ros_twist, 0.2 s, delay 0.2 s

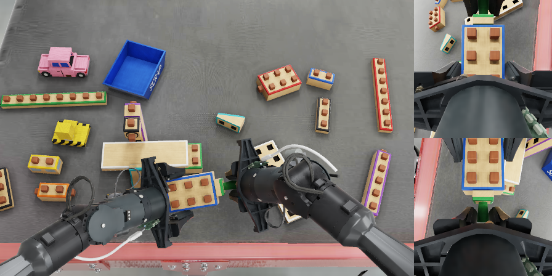R 262 -92 133, 35 32 -88, 89 16 42, 17. L 254 12 111, 43 -62 -66, -89 -17 -43, 63. Camera -6 -4 840, 46 -5 -88, -4 -100 3

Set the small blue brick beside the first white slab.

right_twist: {linear: {x: 0.004, y: -0.039, z: -0.006}, angular: {x: -0.17, y: -0.02, z: 0.03}}
right_gripper: {position: 0.000}
left_twist: {linear: {x: -0.009, y: 0.018, z: -0.030}, angular: {x: 0.10, y: 0.04, z: -0.01}}
left_gripper: {position: 0.022}
